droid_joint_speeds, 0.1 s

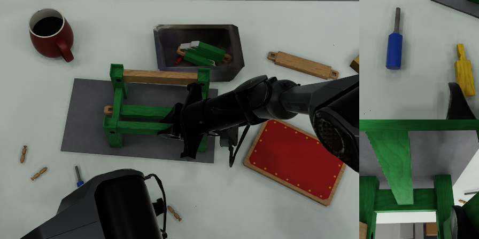R joints 31 142 -77 89 33 46, 336 57 88, 5 68 -73, -100 7 -1, 14. L joints -70 143 -39 -84 -45 -11, 212 140 39, 66 24 -71, 35 -94 1, 32. Camera -23 23 955, 40 1 -92, 2 -100 0

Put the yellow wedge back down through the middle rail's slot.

[0.00, 0.00, 0.00, 0.00, 0.00, 0.00, 1.00, 0.00, 0.01, 0.01, 0.01, 0.00, -0.02, 0.67]
